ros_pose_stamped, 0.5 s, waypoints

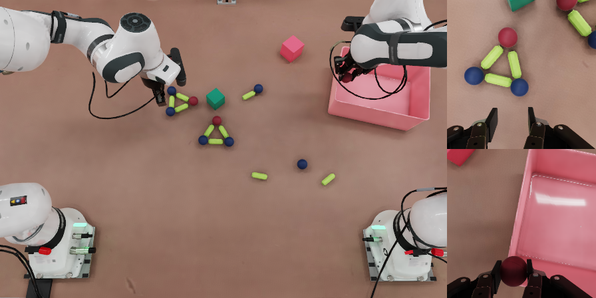R 479 -387 171, -1 1 -100, -2 -100 -1, 35. L 436 229 108, 0 0 -100, -96 -27 0, 42. Camera -107 9 1032, 36 1 -93, 1 -100 0
right_pose: {position: {x: 0.4794, y: -0.3866, z: 0.1711}, orientation: {x: -1.000, y: 0.011, z: 0.004, w: 0.004}}
right_gripper: {position: 0.0352}
left_pose: {position: {x: 0.4356, y: 0.2294, z: 0.1079}, orientation: {x: -0.797, y: 0.604, z: 0.003, w: 0.001}}
left_gripper: {position: 0.0419}

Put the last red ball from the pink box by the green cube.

right_pose: {position: {x: 0.4814, y: -0.1765, z: 0.1461}, orientation: {x: -0.952, y: 0.306, z: 0.001, w: -0.001}}
right_gripper: {position: 0.0000}
left_pose: {position: {x: 0.4356, y: 0.2296, z: 0.1078}, orientation: {x: -0.797, y: 0.604, z: 0.003, w: 0.001}}
left_gripper: {position: 0.0418}
